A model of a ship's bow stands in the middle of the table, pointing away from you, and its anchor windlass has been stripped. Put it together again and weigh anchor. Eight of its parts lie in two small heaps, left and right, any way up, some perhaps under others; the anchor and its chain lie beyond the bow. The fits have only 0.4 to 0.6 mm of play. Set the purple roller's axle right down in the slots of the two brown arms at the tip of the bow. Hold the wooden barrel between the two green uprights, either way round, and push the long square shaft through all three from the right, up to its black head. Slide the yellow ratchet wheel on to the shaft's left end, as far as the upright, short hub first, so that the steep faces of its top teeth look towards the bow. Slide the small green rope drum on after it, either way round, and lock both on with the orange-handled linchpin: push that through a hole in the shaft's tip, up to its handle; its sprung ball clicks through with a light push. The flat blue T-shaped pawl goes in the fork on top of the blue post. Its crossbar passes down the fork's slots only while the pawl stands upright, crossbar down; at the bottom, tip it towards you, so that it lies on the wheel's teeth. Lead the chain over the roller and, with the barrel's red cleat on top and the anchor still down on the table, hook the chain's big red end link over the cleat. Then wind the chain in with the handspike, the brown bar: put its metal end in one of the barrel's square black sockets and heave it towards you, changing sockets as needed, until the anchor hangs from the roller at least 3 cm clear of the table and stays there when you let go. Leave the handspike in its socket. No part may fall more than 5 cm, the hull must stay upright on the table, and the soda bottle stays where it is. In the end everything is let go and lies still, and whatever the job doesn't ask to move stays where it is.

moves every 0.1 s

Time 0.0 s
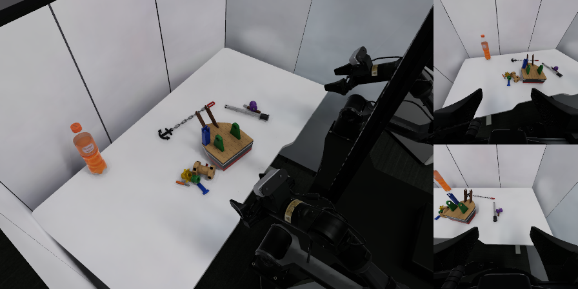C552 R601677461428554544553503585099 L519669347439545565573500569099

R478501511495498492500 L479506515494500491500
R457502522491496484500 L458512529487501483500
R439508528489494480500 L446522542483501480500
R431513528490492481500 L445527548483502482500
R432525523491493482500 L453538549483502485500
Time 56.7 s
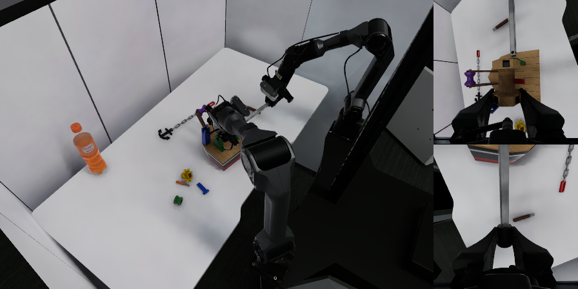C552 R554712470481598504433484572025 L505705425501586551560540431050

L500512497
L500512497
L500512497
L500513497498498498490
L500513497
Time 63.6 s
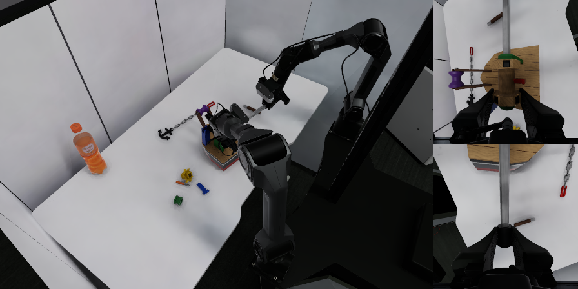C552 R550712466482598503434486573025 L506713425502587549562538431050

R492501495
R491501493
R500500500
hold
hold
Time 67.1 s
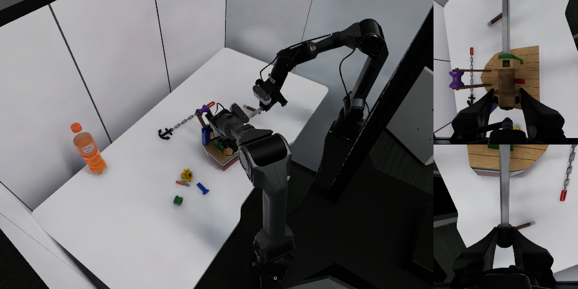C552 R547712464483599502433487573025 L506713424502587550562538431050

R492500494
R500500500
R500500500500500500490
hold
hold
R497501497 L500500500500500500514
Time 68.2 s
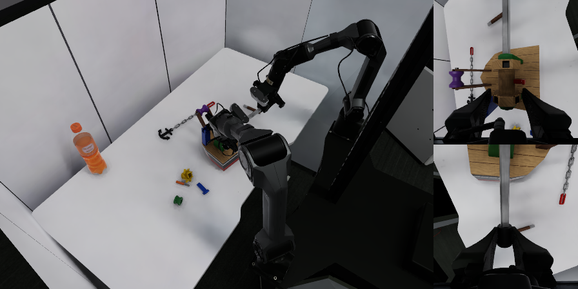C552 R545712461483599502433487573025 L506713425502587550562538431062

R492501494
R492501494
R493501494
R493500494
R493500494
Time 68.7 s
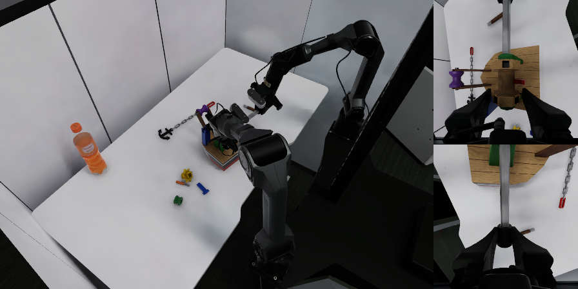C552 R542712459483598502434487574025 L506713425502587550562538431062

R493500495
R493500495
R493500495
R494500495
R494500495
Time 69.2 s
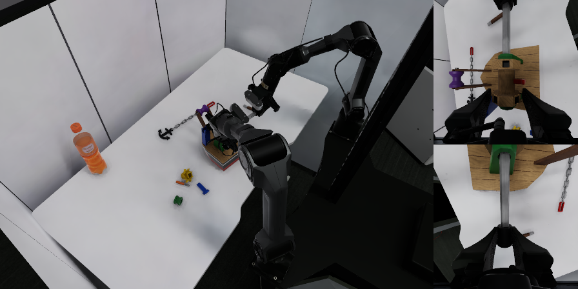C552 R540712456483598502433487574025 L506713425502587550562538431062

R494500495
R494500495
R494500495
R494500495
R494500495
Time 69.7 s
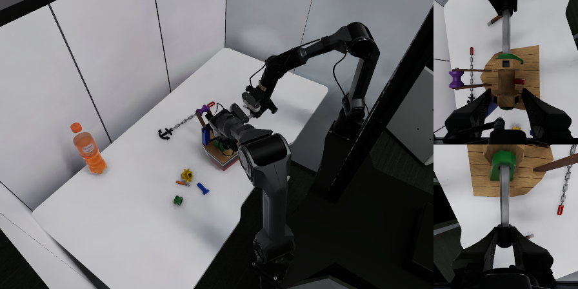C552 R537712454483598502434487574025 L506713425502587550562538431062

R494500495
R494500495
R494500495
R493501494
R491501492
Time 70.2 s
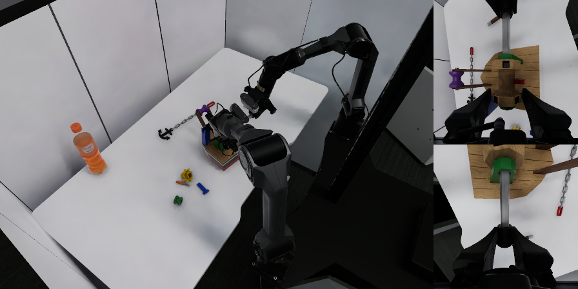C552 R536712453484599503433487573025 L506713425502587550562538431062

R500500500500500500490
R500500500
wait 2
R500501501500500502490
R499501502500500503490
R499501501
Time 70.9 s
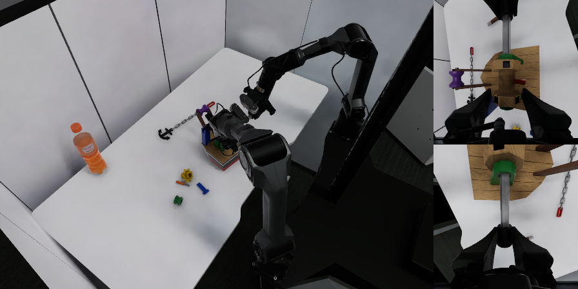C552 R536712453483599503433486573025 L506713425502587550562538431062

R500500500499500501490
R499498499500500501490
R498497499501500502490
R497498500
R496499502
R496500501499501501490
R496501499498500500490
R496500497
R497498496500500501490
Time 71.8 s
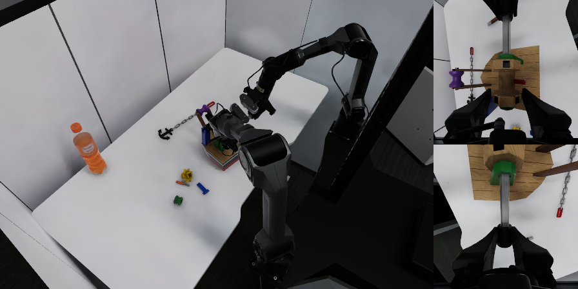C552 R535712453483599502433487573025 L506713425502587550562538431062

R496498497
R495497498
R495497498
R495497498
R495497498
R495498498
R500500500500500500490
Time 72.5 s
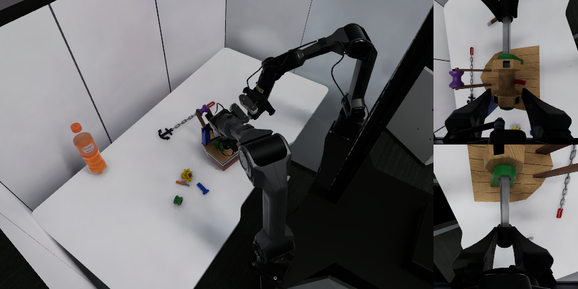C552 R535712452483599502433487573025 L506713425502587550562538431062

R500500500
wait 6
L495483489
L491466478
L473460468
L458462464
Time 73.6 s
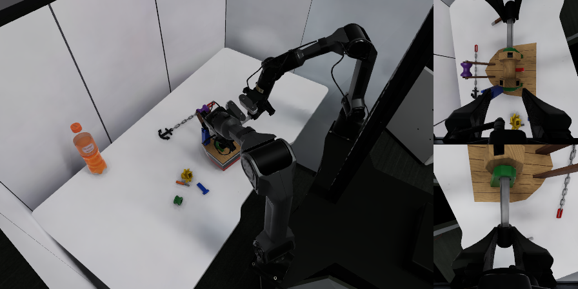C552 R535712452483599502433487573025 L500704418501587550563538432062

L462474470
L473481478
R496500497 L490489489
R492500493 L498493495
R489499491 L502495499
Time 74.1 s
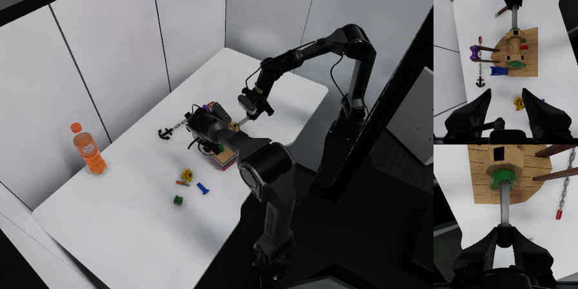C552 R533712451483599502433487573025 L490699411501587549562538432062

R489500490 L503496500
R489500490 L503496500
R489500490500501501490 L503496500
R489500490 L502496500
R489500491 L502498500
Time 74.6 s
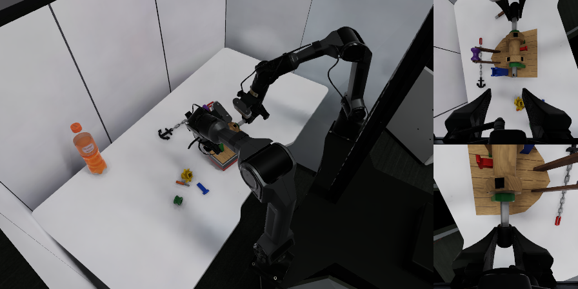C552 R529712446483598502433487573025 L491698411502587550562538431062

R488500491
R489499491
R489499491
R489500492
R490500493501501501490
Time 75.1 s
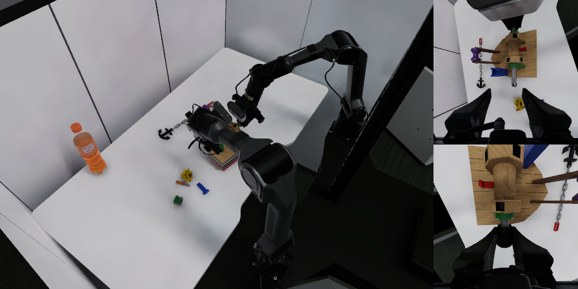C552 R524712443482598502433487573025 L491698411502587550562538431062

R490500494
R493500496
R494500497
R497500500
hold
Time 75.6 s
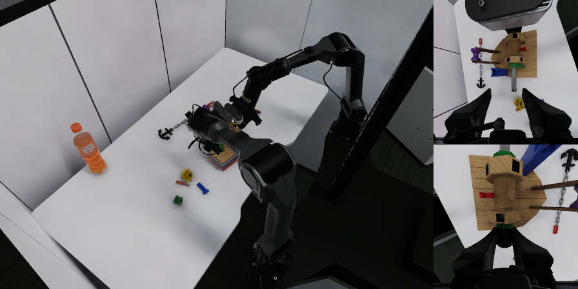C552 R522712440482598502434486574025 L491698411502587550562538431062

R499500502
hold
R499500502
hold
L496493499497487491505
L493486497495474481505
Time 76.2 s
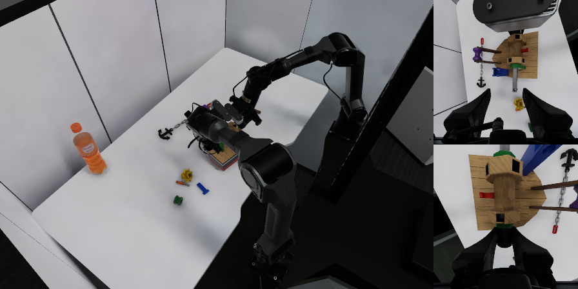C552 R522712440482598502434486574025 L490695412502586550568536436066

L489488494492463475500
L487497490489460474500
L485508489487458475500
L483514488486457476500
L482519487486456477500
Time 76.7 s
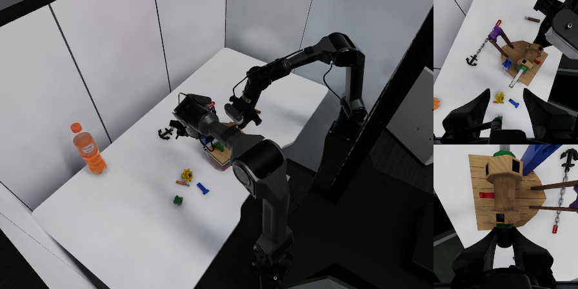C552 R522712440482598503434486574025 L486693410507591541598500482067

L482522487486456479500
L482525486486456481500
L482526486485455482500
L481529485485455483500
L482532484484455484500
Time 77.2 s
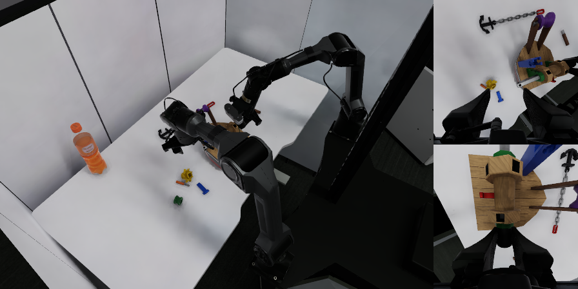C552 R522712440482598503434486574025 L479702406510595529587477545067

L482538483484454485500
L482542482484454487500
R500500500494500495490 L483546482485456489500
R501500501488500489490 L485548481485459491500
R502500501485499486490 L489540484488469493500
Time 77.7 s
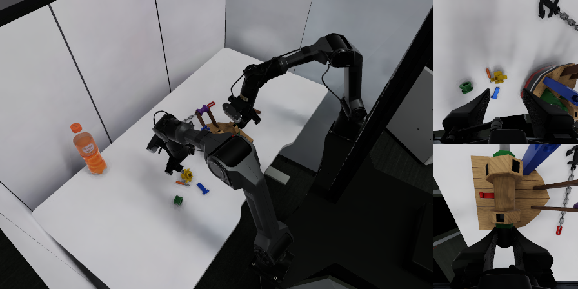C552 R522712440488599496433495574025 L474717400514598516541479589067

R503501501484499487490 L492532487491478496500
R502501500488500491490 L494520492495488499500
R502500500492500494490 L496512495497495500500
R501500501495500496490 L496508496
R501500501497500498490 L497507496
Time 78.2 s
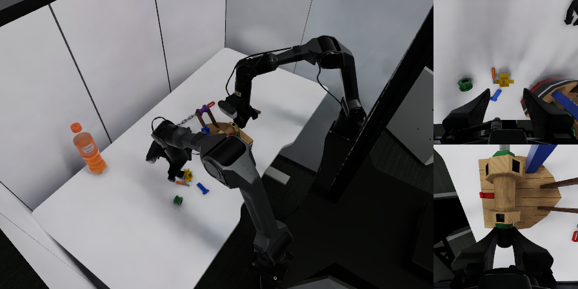C552 R522712440499599485434511574025 L472722399515598513527483595067

L497507496
L497507497
L498506497
L498504498
L499502499
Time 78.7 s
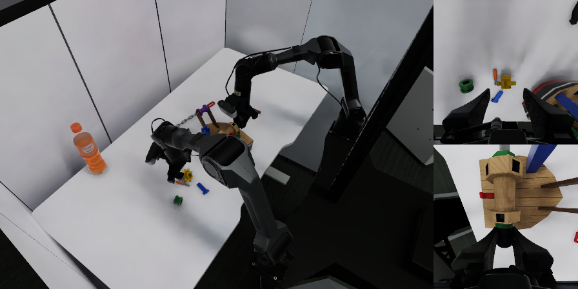C552 R522712440500599483434512574025 L472724398515598512527484595067

hold
hold
hold
R501500501500500500523
R501500501500500500523
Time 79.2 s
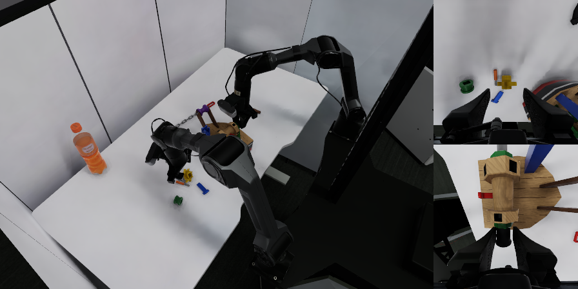C552 R521712441498599483435512575037 L472724398515598512527485595067

R501500500500499500516
R504500495500498498500
R505501494500497498500
R505501495500498498500
R504501495
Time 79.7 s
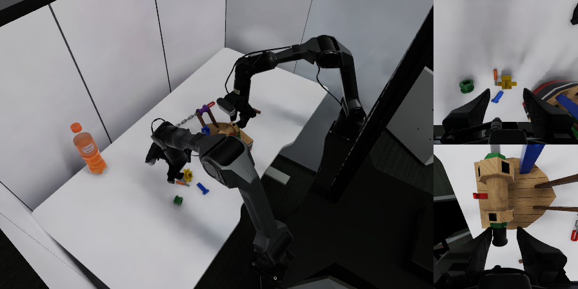C552 R520712441497599483435511575046 L472724398515598512527485595067

R504501496
R503501498
R504484504501500503500
R504467509502501507500
R502464524511502518500
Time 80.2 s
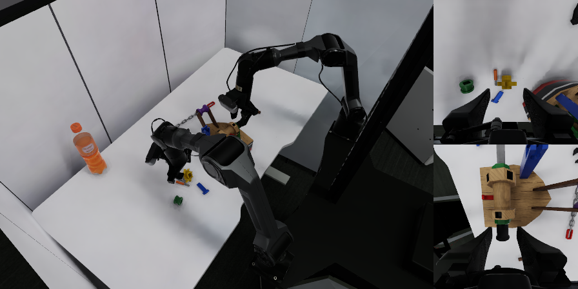C552 R521706441492598484434507575046 L472724398515598512527485595067

R500471537519503527500
R499481542523499535500
R496485539524495540500
R501484521521488541500
R505481506518482541500
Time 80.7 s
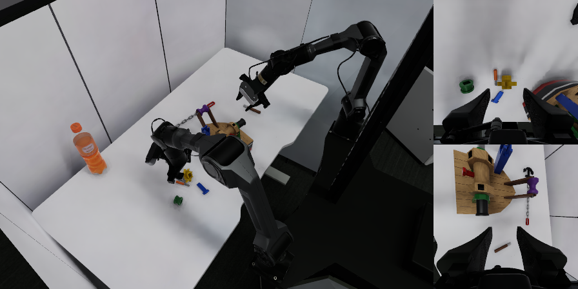C552 R525699455449586510438456565046 L472724398515598512527485595067

R506486493513478539500
R506492487508475537500
R503506488501476531500
R502515492495477526500
R505522489483478521500
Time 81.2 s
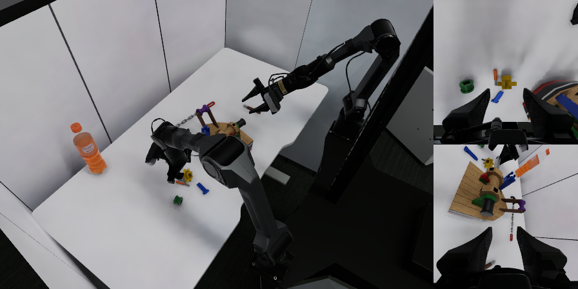C552 R527700453419558497446428544046 L472724398515598512527485595067

R511528484474478517500
R504522476471482513500
R495514470473486511500
R485507476482492508500
R479505483490497505500
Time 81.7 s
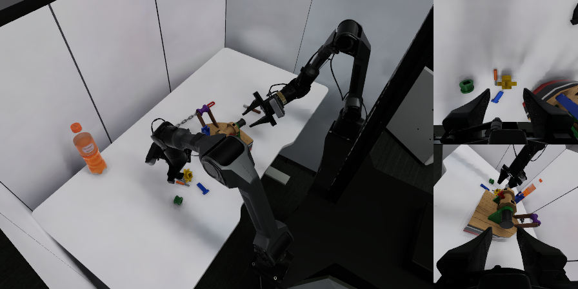C552 R527711444416538461446435554046 L472724398515598512527485595067

R480501490496499504500
R483500495498501503500
R490499498
R494498499
R496498500
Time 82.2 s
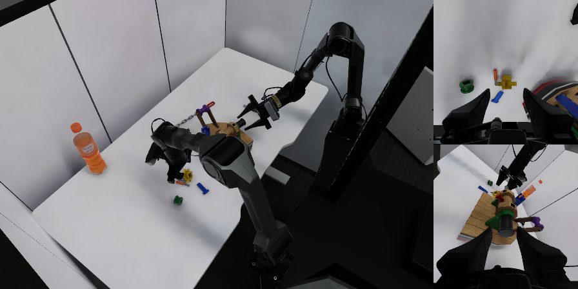C552 R522712442415536461447435555046 L472724398515598512527485595067

R497498500
R497497500
R497497500
R497497500
R498498500
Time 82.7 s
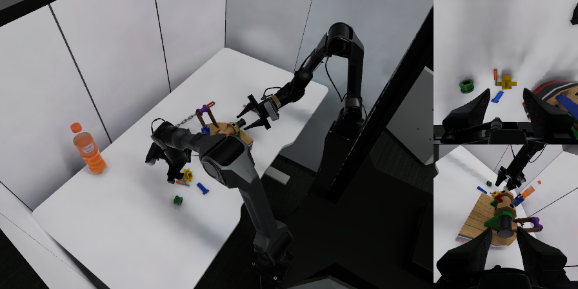C552 R522712442415535461448435556046 L472724398515598512527485595067

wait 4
R501499499
R502498499
R502498499
R502499499
R502499499
R502498500
R502498500
R502499500
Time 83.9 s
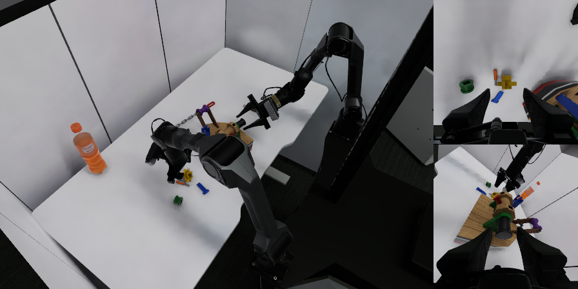C552 R521711442414534461449435556046 L472724398515598512527485595067

hold
R502501500
hold
R501501500499500499469
R500501500499500499469
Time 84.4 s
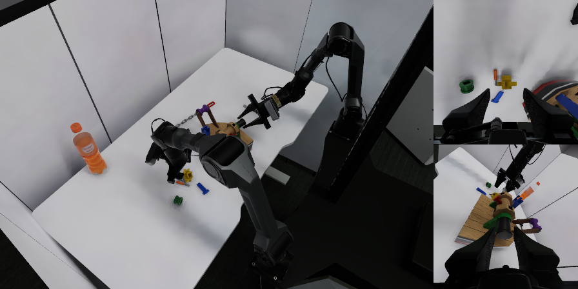C552 R522711442414534461449435556032 L472724398515598512527485595067

R500501500499500499482
R500501500500500499487
R500501500500500499487
R500501500500500500487
hold
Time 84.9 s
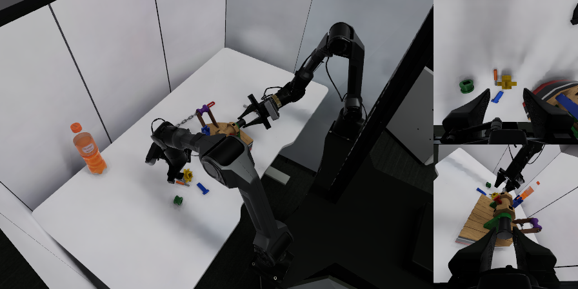C552 R522711442414534461449436557029 L472724398515598512527485595067

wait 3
R500501500492499492490
R500500500483499485490
R500500500477499479490
R500500500475499477490
R500500500475499477490
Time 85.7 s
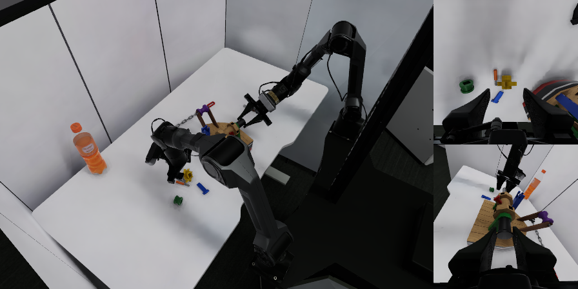C552 R522711441423541451437464569029 L472724398515598512527485595067

R500500499474499476490
R500500499474500477490
R501500499473499477490
R501500499474499478490
R501500499476499479490
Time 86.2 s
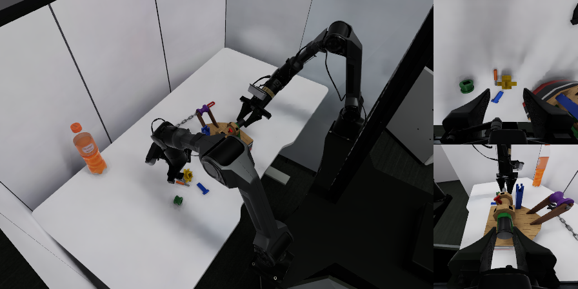C552 R523712441436544436434511574029 L472724398515598512527485595067

R501500499481499484490
R500500499486499488490
R500500499492499494490
R500500499496500497490
hold
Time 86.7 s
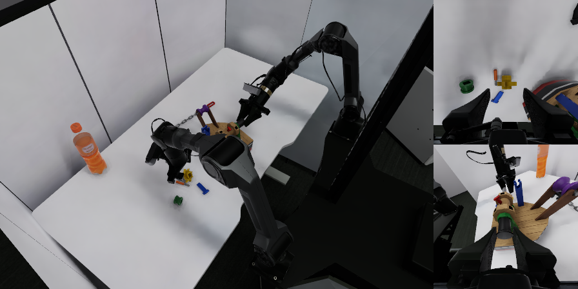C552 R523711440441542431436529571029 L472724398515598512527485595067

hold
R500500500499499500518
R500500500499499500518
R500500500499499500513
hold
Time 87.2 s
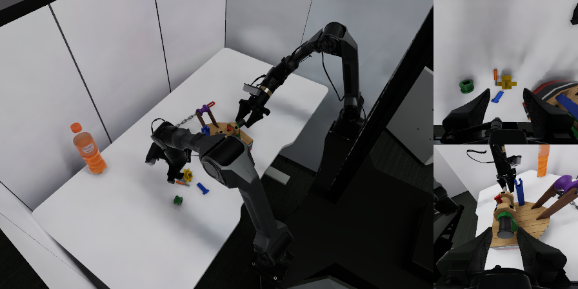C552 R523712440442542430436530571046 L472724398515598512527485595067

R499498501
hold
hold
hold
hold
R507496507506500506500
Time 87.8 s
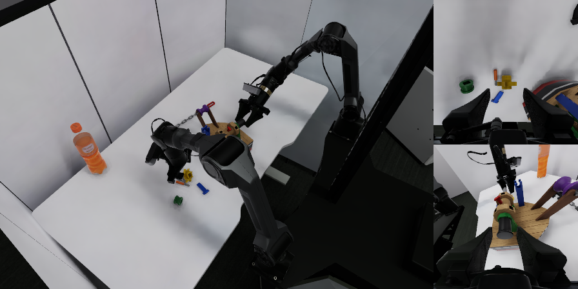C552 R523711441442542430436530571046 L472724398515598512527485595067

R514492515513501511500
R515492512522500519500
R512495507529501525500
R504500503533502528500
R498502501534503529500
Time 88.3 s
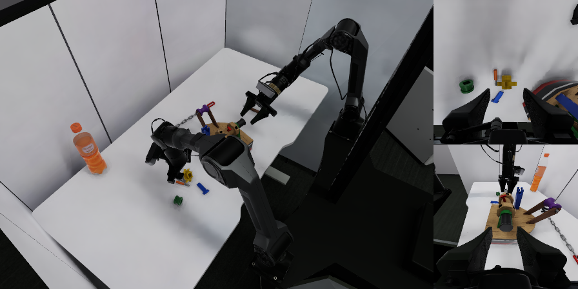C552 R527709444430542442433488573046 L472724398515598512527485595067

R490505496524502520500
R485508493514502511500
R487508493506502503500
R491509494503502500500
R494506498
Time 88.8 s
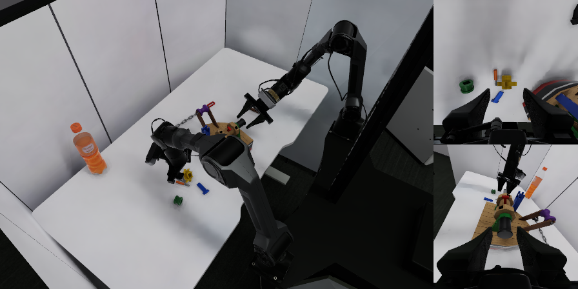C552 R523711441424540449436467570046 L472724398515598512527485595067

R496504500
R498503501
R499503500
R499503500
R499502500
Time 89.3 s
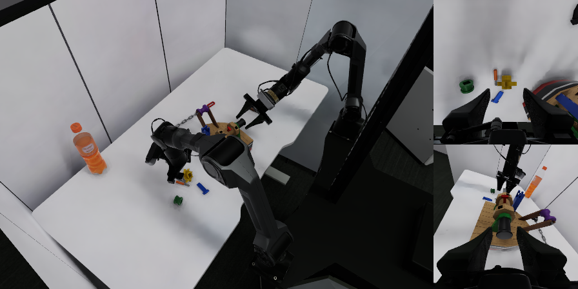C552 R522711441423541450437467570046 L472724398515598512527485595067

hold
hold
hold
hold
R500501501 L503513502501499500500
R500501502 L505526505502498500500
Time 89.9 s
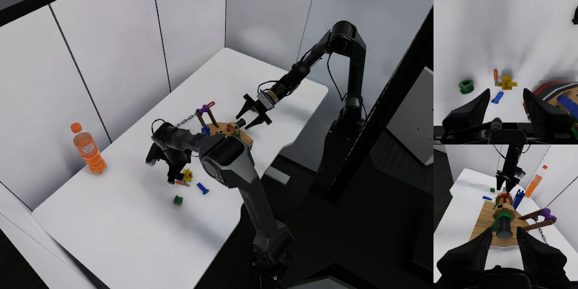C552 R522712441423542451437467570046 L472724398514598512527485595067

L505529506
L505526507
L504517507
L503510507
L503505506
